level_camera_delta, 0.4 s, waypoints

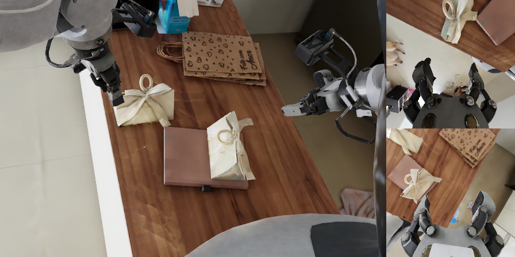R 327 549 507, -40 78 49, 72 -7 69, 105. L -64 557 483, 13 98 18, 67 4 -74, 86. Camera 704, 15 80 58, 98 -19 0

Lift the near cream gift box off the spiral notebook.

R488502500493481491495 L450490470506481493501
